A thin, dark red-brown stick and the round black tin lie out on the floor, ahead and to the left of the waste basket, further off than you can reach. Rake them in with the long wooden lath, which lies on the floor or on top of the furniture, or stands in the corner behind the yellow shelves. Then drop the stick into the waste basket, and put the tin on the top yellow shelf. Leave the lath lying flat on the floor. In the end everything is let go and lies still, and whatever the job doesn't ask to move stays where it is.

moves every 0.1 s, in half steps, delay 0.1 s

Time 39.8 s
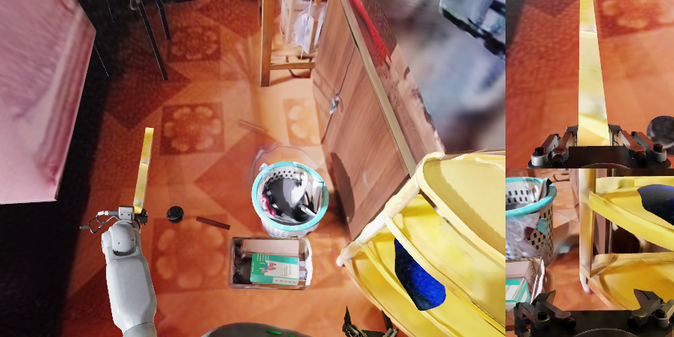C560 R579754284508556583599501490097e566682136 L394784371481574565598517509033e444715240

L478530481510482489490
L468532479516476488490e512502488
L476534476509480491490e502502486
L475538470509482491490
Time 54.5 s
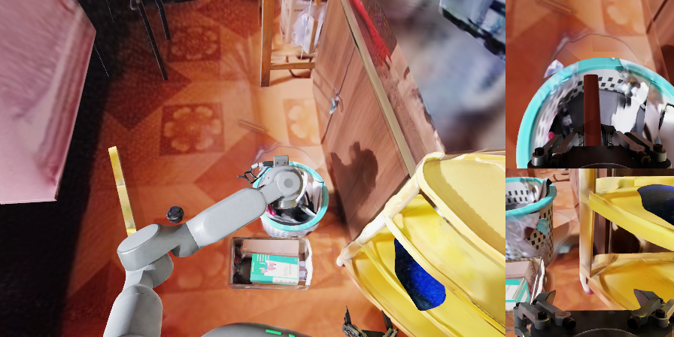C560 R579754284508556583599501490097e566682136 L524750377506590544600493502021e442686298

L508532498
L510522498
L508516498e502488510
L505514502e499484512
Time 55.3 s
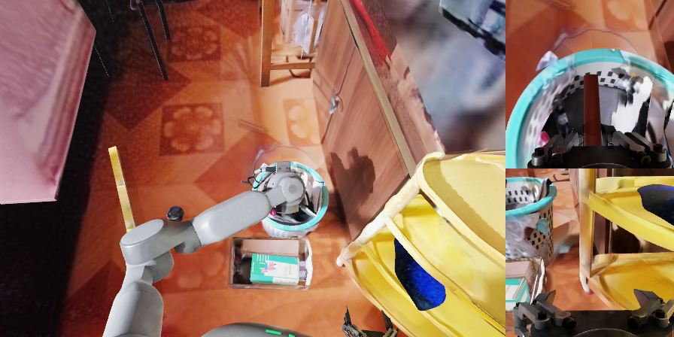C560 R579754284508556583599501490097e566682136 L526757377505589544600493502021e443683300

L506512499
L504506498500500500525e501492506
L503500501500500500525e499490507
L500496504500500500521
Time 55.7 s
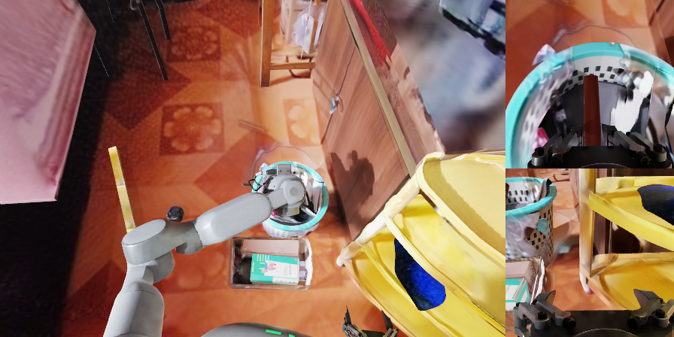C560 R579754284508556583599501490097e566682136 L526760377505590544600493502031e443683300

L499498503500500500506
L499500503
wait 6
L500470500
L500440500
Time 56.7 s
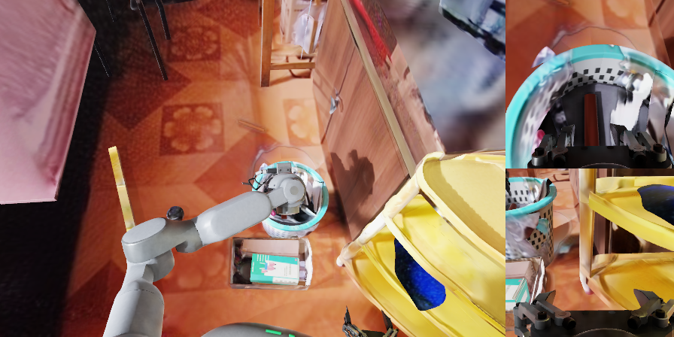C560 R579754284508556583599501490097e566682136 L526759377505590544600494502044e443682301

L505420502
L507420501
L478450515505498497505
L452478529511494495505e450480501
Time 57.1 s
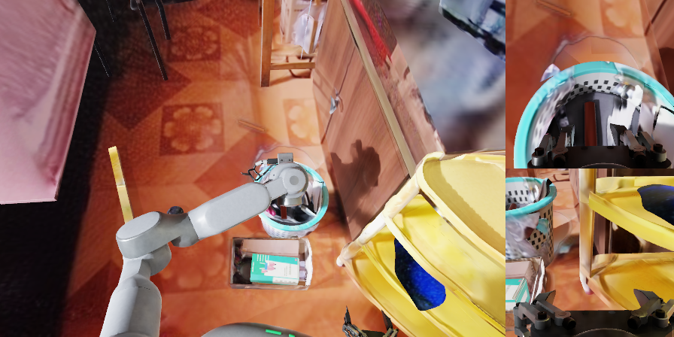C560 R579754284508556583599501490097e566682136 L525745378505589545600493502045e441679303

L431496532510492498500e440482495
L463496515
L467494515505498497505
L453492522509496496505
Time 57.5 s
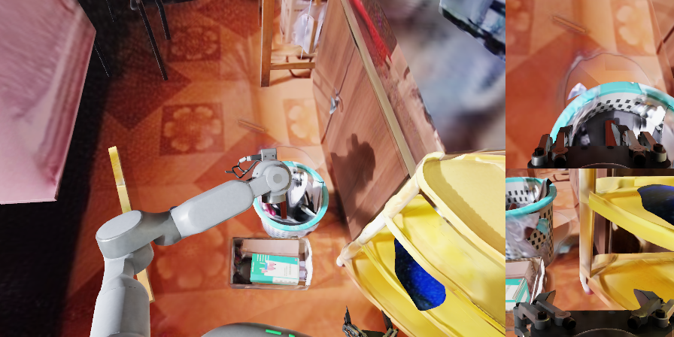C560 R579754284508556583599501490097e566682136 L515743383505587550600492505050e432676302

L428494531511492499500
L466494516506496499500
L468496512507496497505
L451496518509496496505
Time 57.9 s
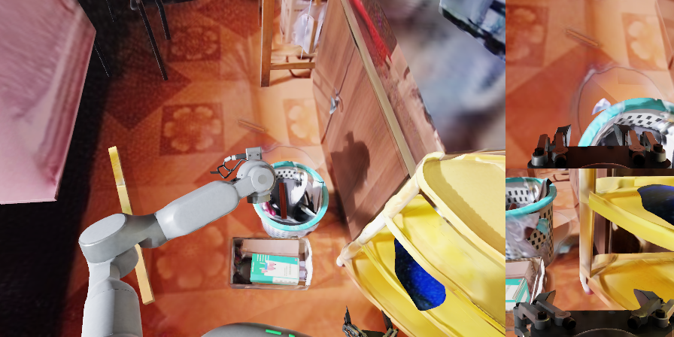C560 R579754284508556583599501490097e566682136 L505742388504583555599490508054e424675299

L425500524511494499500
L460498514506496499500
L465506505504496498500
L450510510508496498500
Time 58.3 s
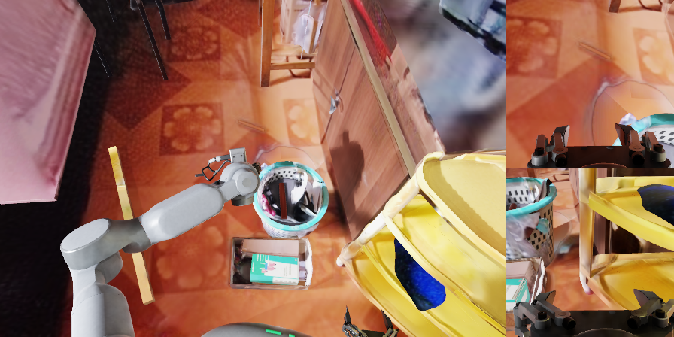C560 R579754284508556583599501490097e566682136 L494742391502580560599489510058e416674296

L425516515509494500500
L434524504509496500509e464508464
L440532499507498501509e468512464
L440540495504498500506
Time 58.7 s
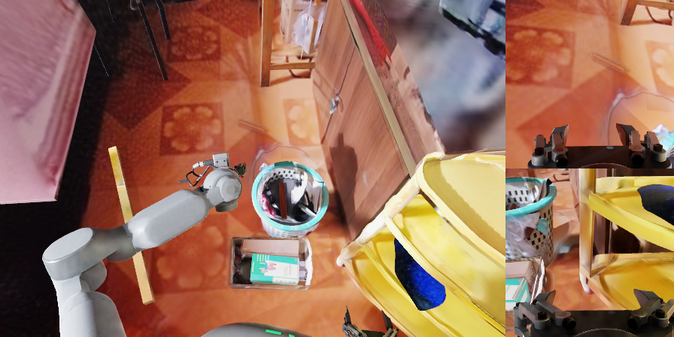C560 R579754284508556583599501490097e566682136 L481746394501576565599489512063e409674290

L441538496507496501506
L443546491505496502505
L449554484503500503500
L466532489
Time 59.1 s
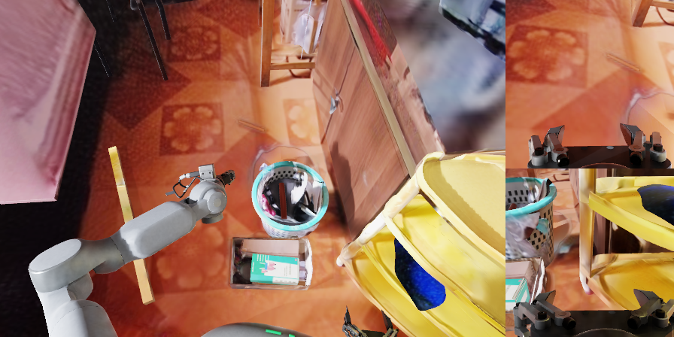C560 R579754284508556583599501490097e566682136 L470754393499573569599489513070e404675285

L465534487
L463540486503500501500
L444556479503498505500
L447556476504500505509e486514469
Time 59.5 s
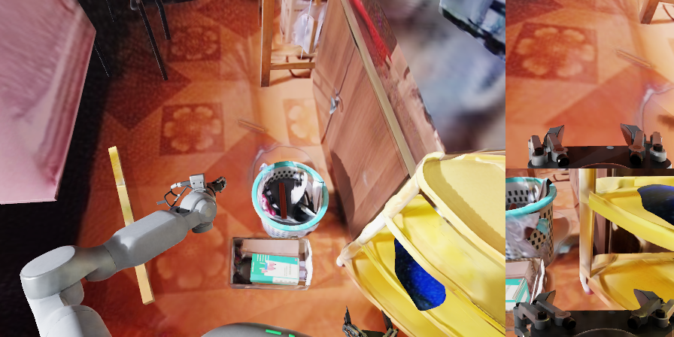C560 R579754284508556583599501490097e566682136 L462762390498571570599490513071e400675281

L450552477503500503509e486512469
L443554478503498503506
L467528491
L466532483501500502505
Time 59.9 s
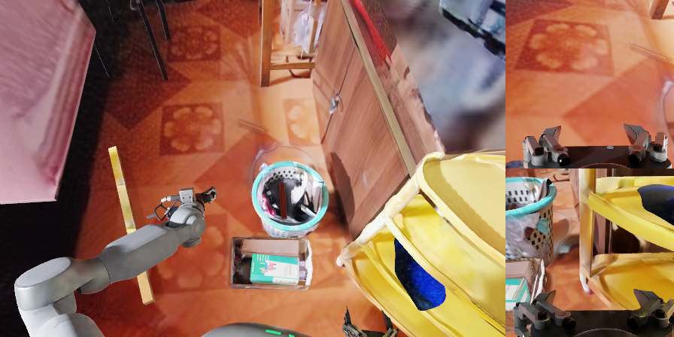C560 R579754284508556583599501490097e566682136 L452772386497569572599492512079e398676276

L459536482503502503505
L439550473503502505500
L465534481
L466528483503500503505
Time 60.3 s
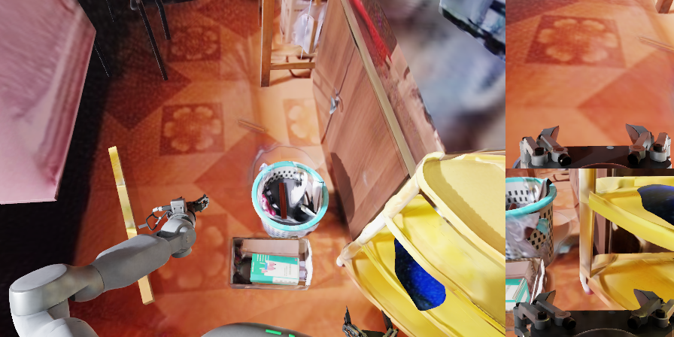C560 R579754284508556583599501490097e566682136 L444779383496568574599494511083e395676272

L460532481505502502505
L442552465503502505500
L460530481
L464528479502502504500
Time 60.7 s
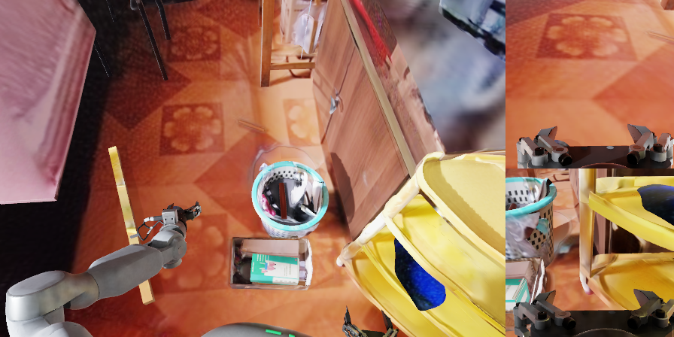C560 R579754284508556583599501490097e566682136 L436786379496565576599495509088e394677269

L459530477505504502500
L442542465e494510472
L462528476500500504500e496510478
L472516487503500503509
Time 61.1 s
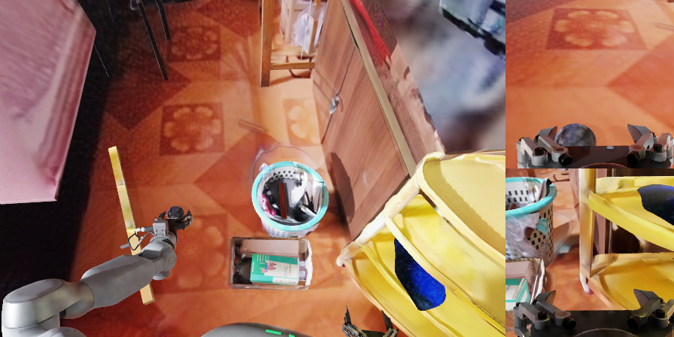C560 R579754284508556583599501490097e566682136 L428792374497564577600497507088e393678266

L479514488504502500509
L474520481501502502506
L480516485
L482510489502502504500
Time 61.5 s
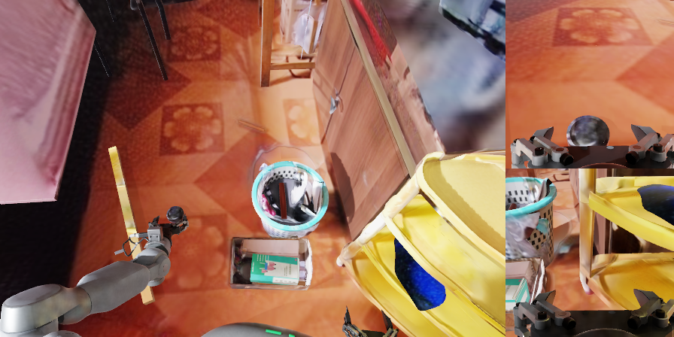C560 R579754284508556583599501490097e566682136 L424795371497562578600498505096e392678264

L484510490
L487510491
L488508492
L489508490
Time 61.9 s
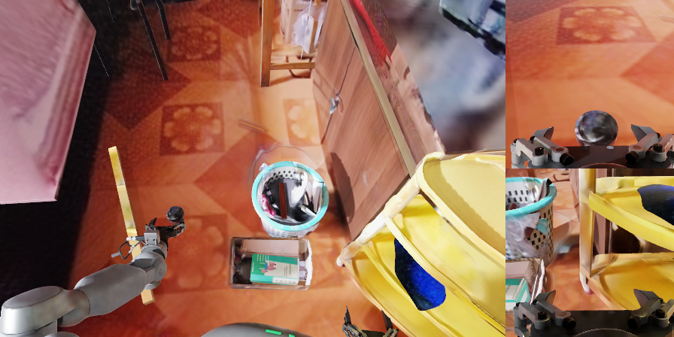C560 R579754284508556583599501490097e566682136 L421797370497562579600500504096e392679263

L489508490503500501500
L492506493
L497506495
L505502497
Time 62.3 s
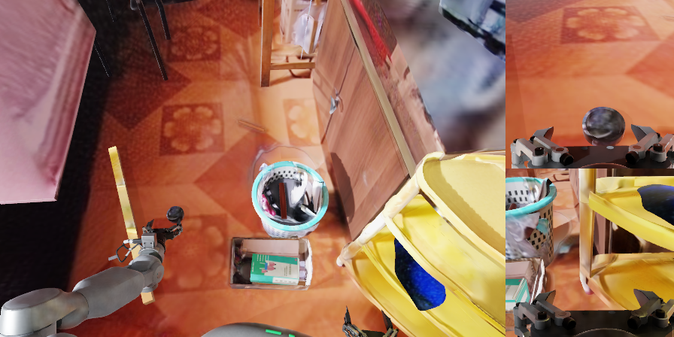C560 R579754284508556583599501490097e566682136 L418798368496561579600501504096e392679262

L504502498
L504502498
L504502498
L504500498
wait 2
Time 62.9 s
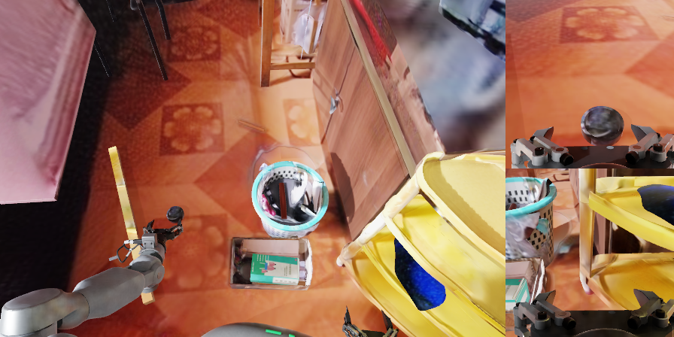C560 R579754284508556583599501490097e566682136 L419798368497561579600500504096e392680262

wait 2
L507514521
L514530540
L512520530
L501518526498502501500
L502524528
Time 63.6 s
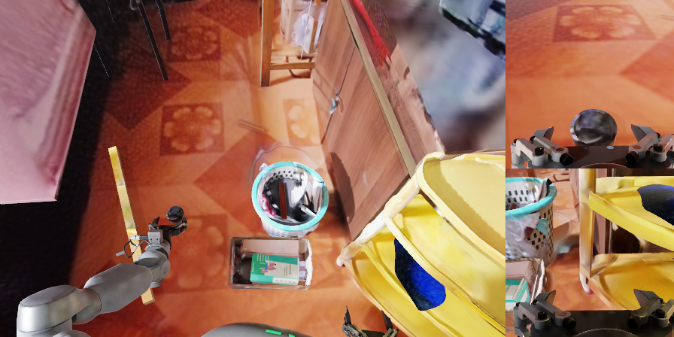C560 R579754284508556583599501490097e566682136 L422802373497561579600500504096e397684265

L507520530
L504522518
L499522512
L497520508
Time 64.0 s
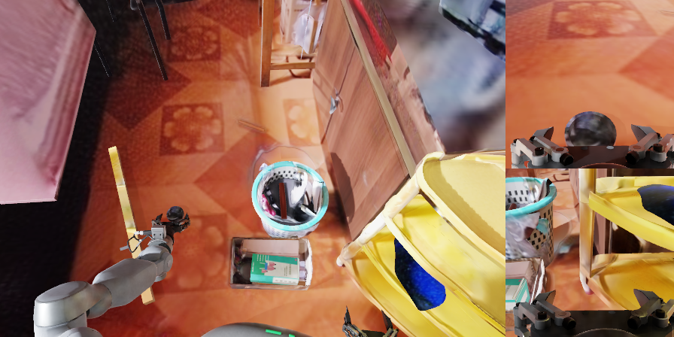C560 R579754284508556583599501490097e566682136 L423806378498561579600500503096e402688267

L498512505
L498510505
L499512503
L501514502
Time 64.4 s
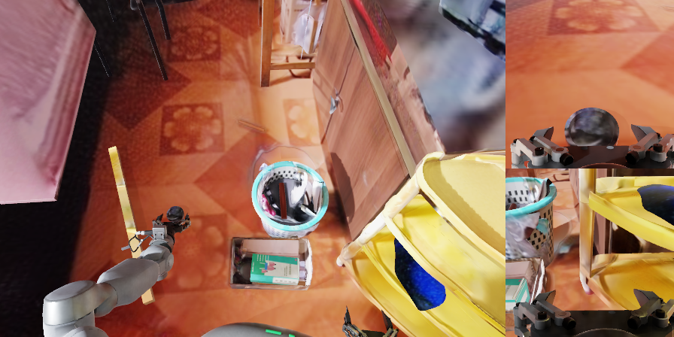C560 R579754284508556583599501490097e566682136 L423809379498562579600500503096e405690268

L498516501
L499510503
L498504501501500502460
L499498503501500502460
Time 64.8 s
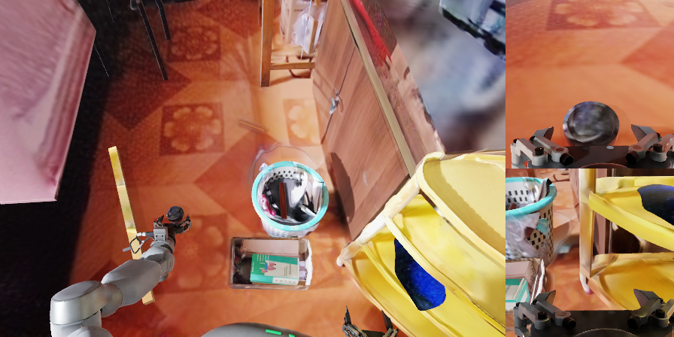C560 R579754284508556583599501490097e566682136 L423812378498561579600500503091e407692268

L501500502500500500460
L501500502500500500460
L501500502500500500460
L501500502500500500460
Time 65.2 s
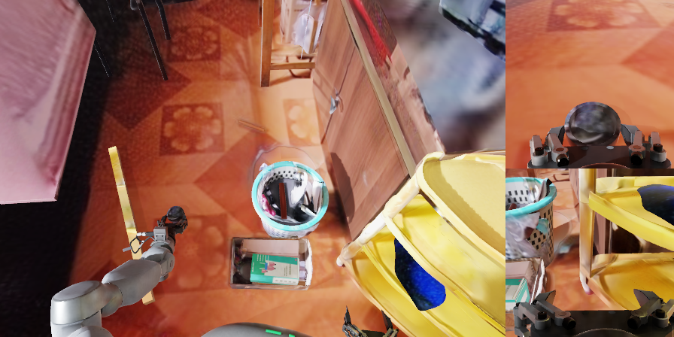C560 R579754284508556583599501490097e566682136 L423811379497561579600501503068e407691268

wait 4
L500466500
L500430500
L539420522500510496490
L583432541498520490490
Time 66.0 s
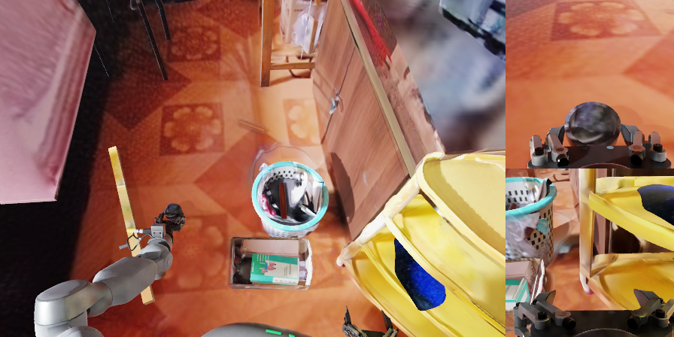C560 R579754284508556583599501490097e566682136 L423804379497562579600501502068e402686268

L604432549499526489490
L588428547499524494490
L582430539497522495490
L590424538498524492490e494482511
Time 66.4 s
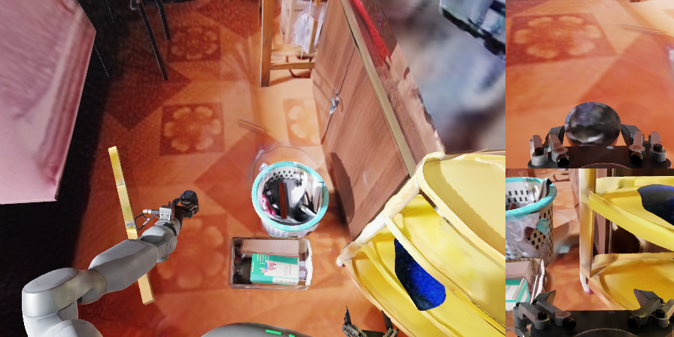C560 R579754284508556583599501490097e566682136 L441791388514563576599495486068e399680272

L588422532499524494490e493484510
L583418532501520493490
L584412529501520493490
L584412525499522494490
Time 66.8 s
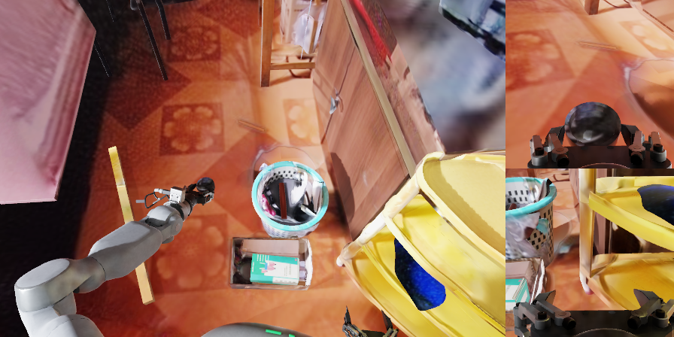C560 R579754284508556583599501490097e566682136 L459776394529564572595491470068e398676276

L583412521499522494490
L581410518501520493490
L580410511502520495490
L581408509500520496490
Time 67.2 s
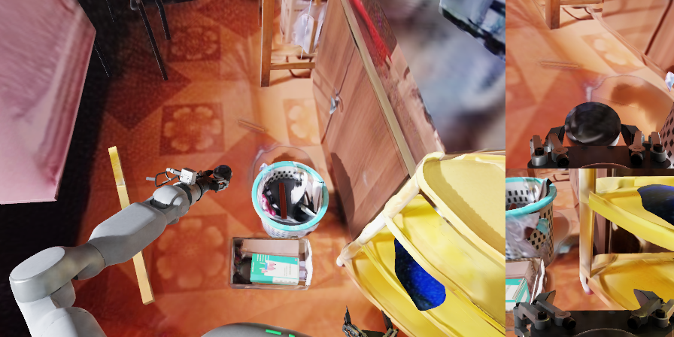C560 R579754284508556583599501490097e566682136 L476759397542563565589486456068e398672280

L580406507500520496490e507492515
L579406505502520495490e509494516
L582406497501520493490
L583404495502520495490
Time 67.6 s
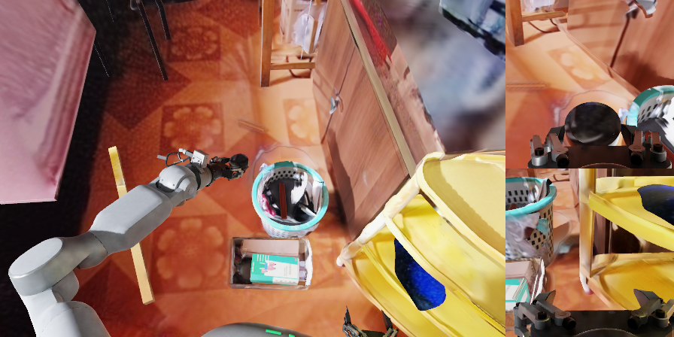C560 R579754284508556583599501490097e566682136 L492742397552563558581484444068e399669284

L580404492502520495490
L580406487502522495490
L577406484503520497490
L578406482503520497490
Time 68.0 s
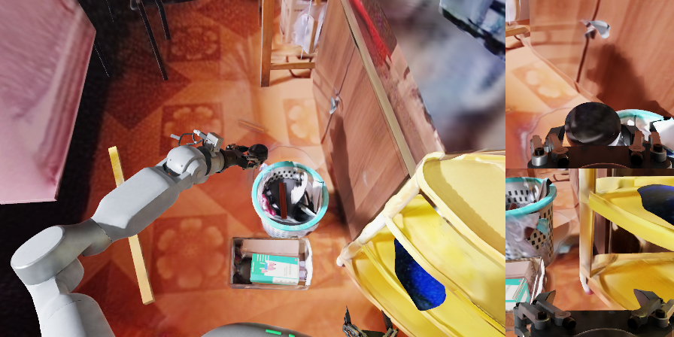C560 R579754284508556583599501490097e566682136 L508724395562561549572482433068e402665290

L579406477505520496490e513464534
L575406476505518496490e513456534
L572410469504520498490
L571412467502520499490
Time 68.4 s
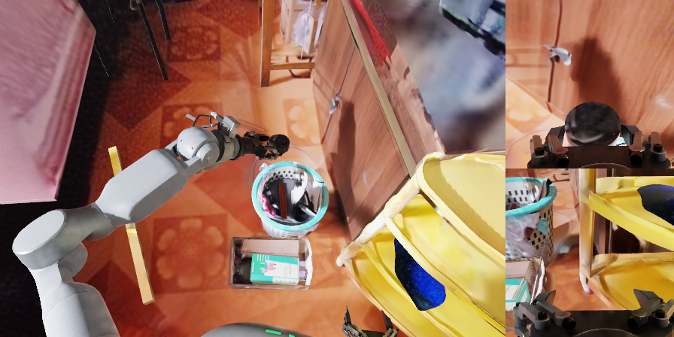C560 R579754284508556583599501490097e566682136 L523706390570559542561482423068e405659296

L572408465503520497490
L570406465505520496490e517448532
L565404464505518497490e513426534
L562406463506518499490
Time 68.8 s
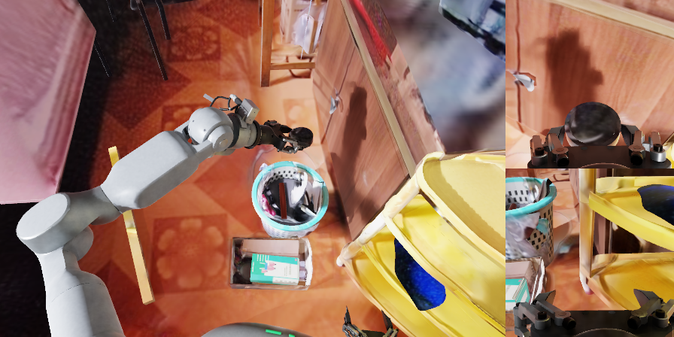C560 R579754284508556583599501490097e566682136 L537687383576557532550482415068e409651302

L562412458504518500490
L562412454504518498490e521420526
L560412453506518499490
L560414453507518501490
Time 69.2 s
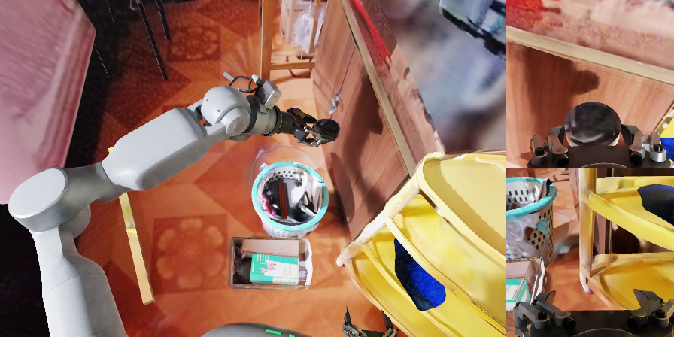C560 R579754284508556583599501490097e566682136 L550669374580555524539485409068e413636308

L563418446506518499490e529424515
L562418447506516499490
L562426443507516501490
L565426437507518501490e539428508
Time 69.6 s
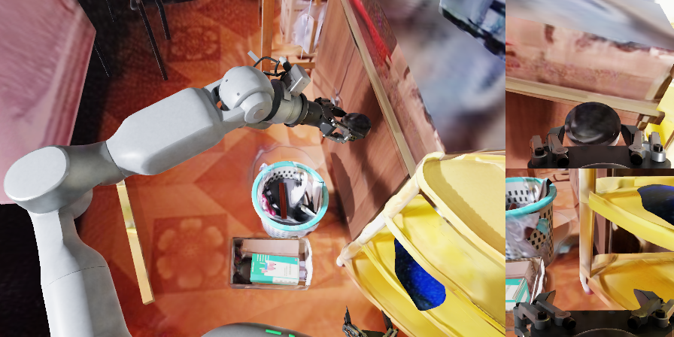C560 R579754284508556583599501490097e566682136 L562652364582554517527489404068e420622311

L568432433507518501490e545426506
L570436437507516501490
L562454443505514502490
L552466450503512503490e539450499
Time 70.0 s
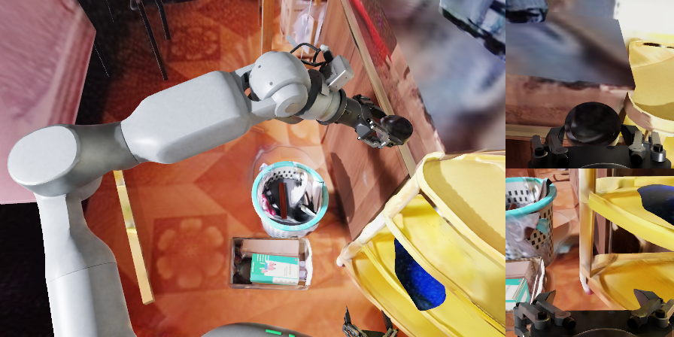C560 R579754284508556583599501490097e566682136 L576639350583555509515494401068e429609313

L545470455503510501490e537446494
L529480473503506501490
L530486471503506503490
L541486461503508503490
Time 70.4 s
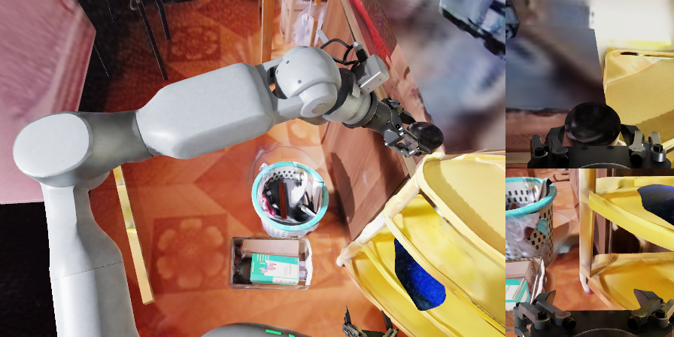C560 R579754284508556583599501490097e566682136 L585634342583556505509496400068e436600312

L553482447503512503490e546450490
L533484467503508501490e530446484
L531492472503506503490
L540500464502506504490
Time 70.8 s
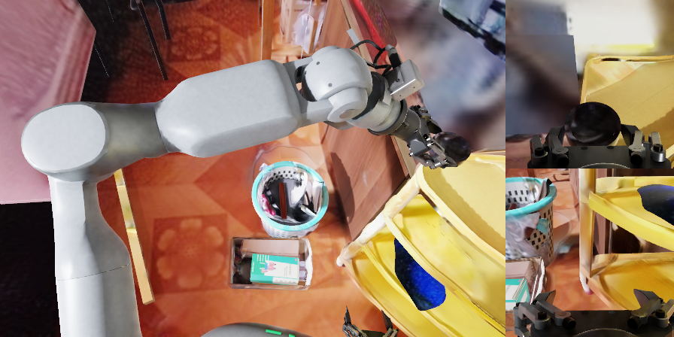C560 R579754284508556583599501490097e566682136 L593631334582557501503498400068e444592311

L551498448502508504490
L535492466501506502490e535456480
L528494474501504502490e530450475
L523502483503504503490
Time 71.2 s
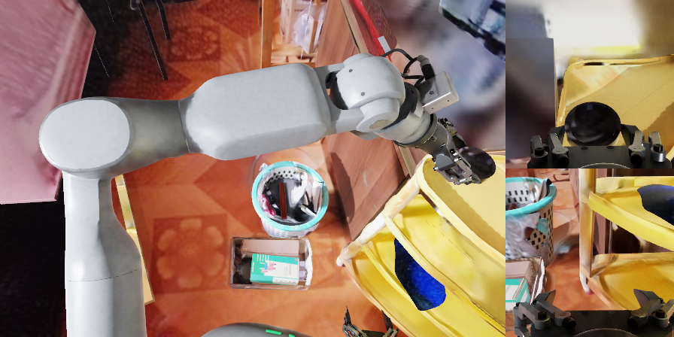C560 R579754284508556583599501490097e566682136 L601631325581559497498499400068e452587309

L523508478
L518504483501502502490e524468480
L517502484e524460476
L513500490503502501490
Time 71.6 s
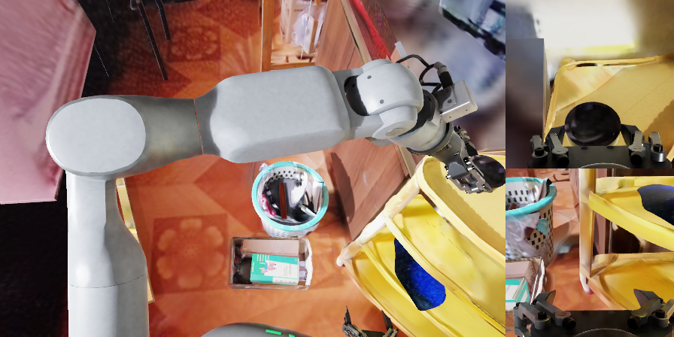C560 R579754284508556583599501490097e566682136 L606632321580561496495499400068e457582306

L510504493
L509502491501502502490
L510502489e519474480
L513500490500502500490e519472478
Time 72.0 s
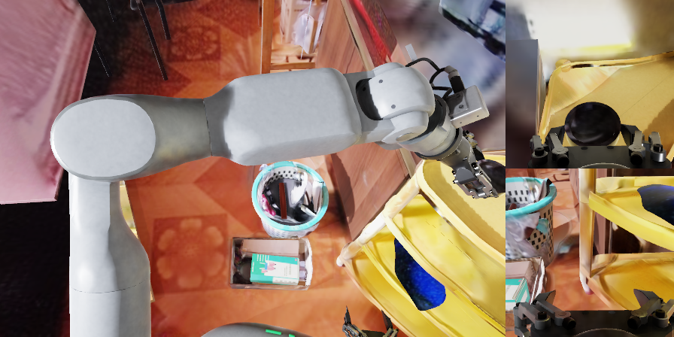C560 R579754284508556583599501490097e566682136 L608632319579561495494500400068e460579304

L507500497
hold
hold
hold
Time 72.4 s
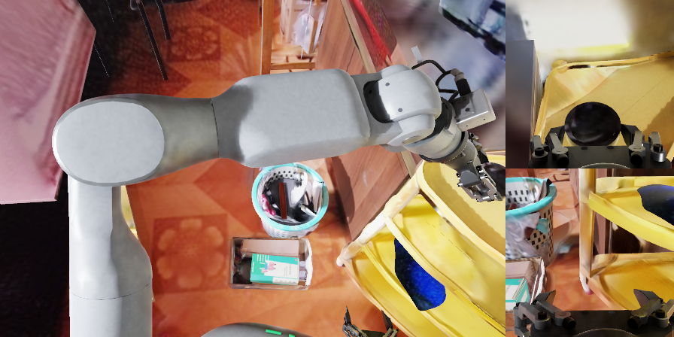C560 R579754284508556583599501490097e566682136 L609633318579562495494500400068e462576302

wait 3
L508516498
L514530496
L511536495
L507530497
L507524497
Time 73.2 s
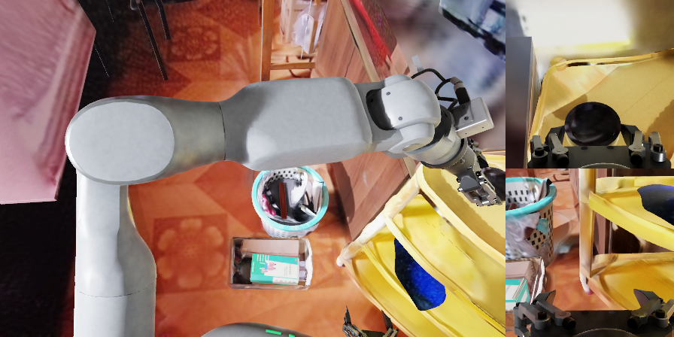C560 R579754284508556583599501490097e566682136 L611637317579561495494500400068e464577303

L507524497
L505522496
L502516499
L501516497
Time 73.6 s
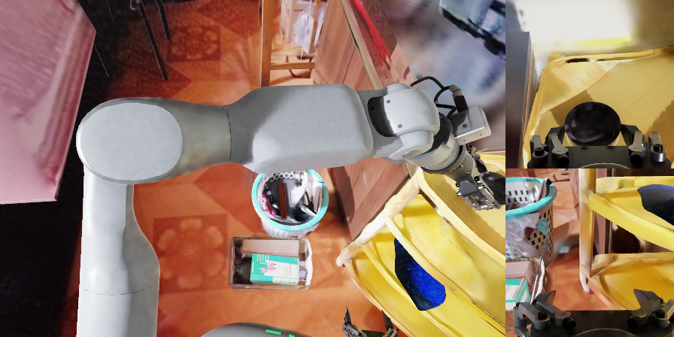C560 R579754284508556583599501490097e566682136 L612640317579561495494500400068e465579303

L501516497
L499520498
L500516500
L499510498501502502521
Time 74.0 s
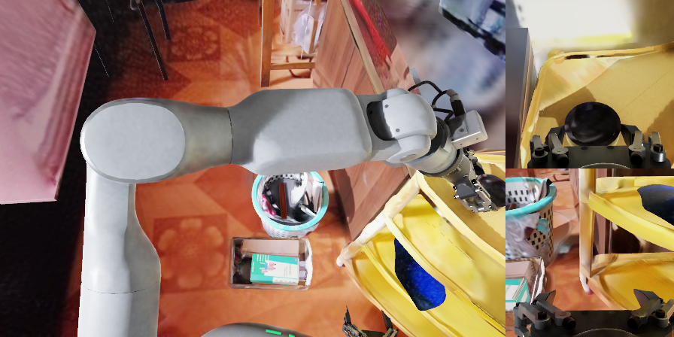C560 R579754284508556583599501490097e566682136 L613643317579561495494500400068e465579304

L499504498501502502521
L500502500500500500518
L500504500500500500505
L500504500
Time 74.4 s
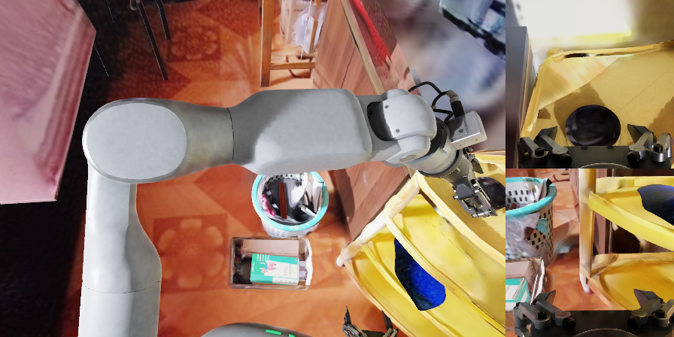C560 R579754284508556583599501490097e566682136 L613643317579561495493500400087e465580304

hold
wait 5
L475468503
L449438504
L431424512
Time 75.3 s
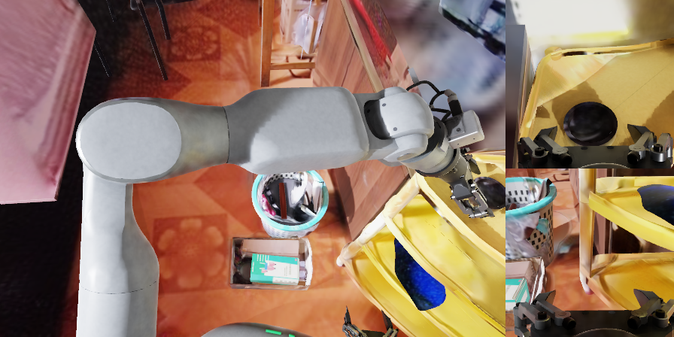C560 R579754284508556583599501490097e566682136 L609640317578562494493500400087e463579303

L426436508
L429454509
L438464509
L447474509e458474471
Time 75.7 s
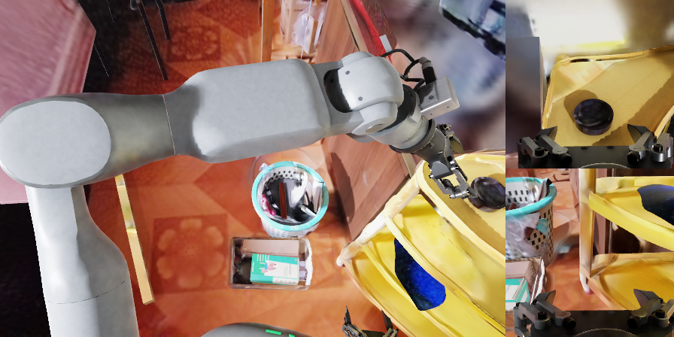C560 R579754284508556583599501490097e566682136 L595628320579561494493500400087e449574299

L467484504e481468469
L474486505
L471488504
L470484507
